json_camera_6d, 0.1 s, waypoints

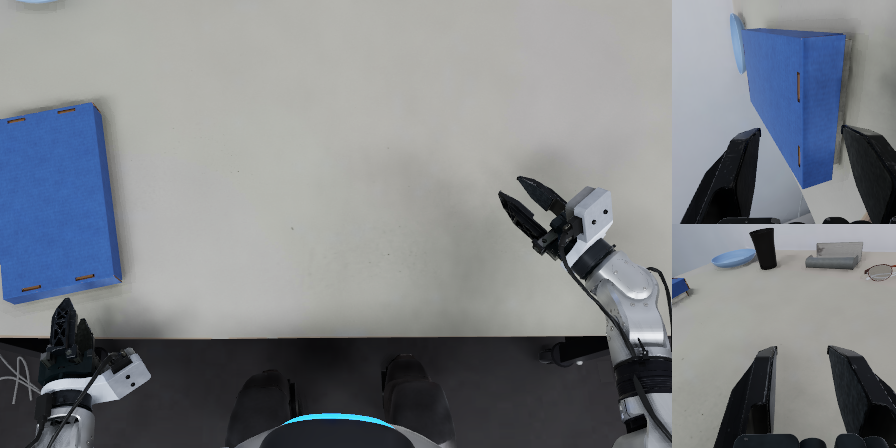R 219 -40 846, -65 -67 36, 76 -56 32, 30. L -325 116 864, -17 -77 61, 7 61 79, 47. Camera 938, 0 -28 -96
{"right": {"position": [0.219, -0.040, 0.846], "rotation": [0.016, -0.484, -0.875, 0.763, -0.560, 0.324], "gripper": 0.030}, "left": {"position": [-0.325, 0.116, 0.864], "rotation": [0.983, -0.174, 0.053, 0.065, 0.613, 0.788], "gripper": 0.047}}

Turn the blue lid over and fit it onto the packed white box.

{"right": {"position": [0.219, -0.040, 0.846], "rotation": [0.018, -0.490, -0.872, 0.765, -0.555, 0.327], "gripper": 0.030}, "left": {"position": [-0.327, 0.116, 0.862], "rotation": [0.982, -0.180, 0.058, 0.066, 0.614, 0.787], "gripper": 0.047}}
